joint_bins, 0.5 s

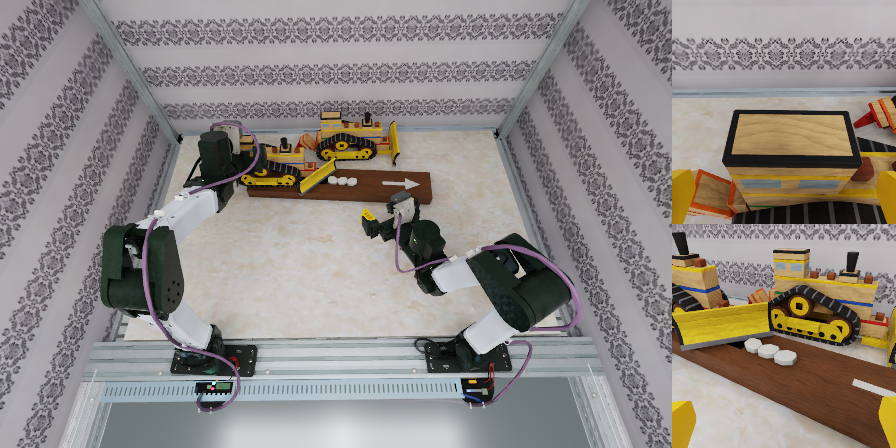R joints 28 94 21 68 3 0, 358 -117 131, 89 44 -10, 44 -90 1, 93. L joints -3 97 64 8 -3 -3, 508 263 190, 90 -3 -43, -3 -100 1, 92. Camera -102 2 848, 49 1 -87, -1 -100 -1

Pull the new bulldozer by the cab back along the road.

128 128 128 128 128 128 254 128 128 128 128 128 128 253
